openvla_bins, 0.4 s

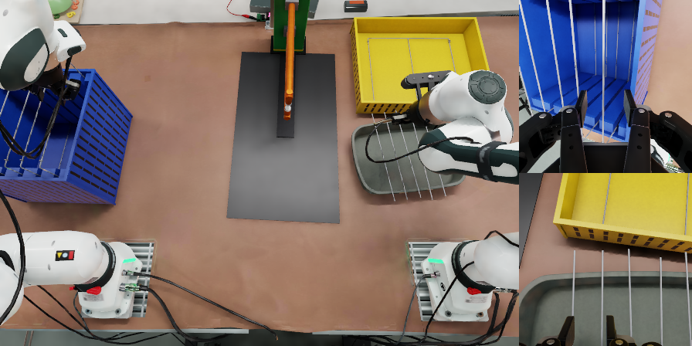R 435 -159 946, 0 1 100, 99 -10 0, 30. L -513 -185 769, -39 30 87, 92 15 36, 44. Camera 1041, -3 -33 -94

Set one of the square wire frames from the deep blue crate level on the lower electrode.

113 140 173 137 126 125 86 116 137 157 128 129 128 130
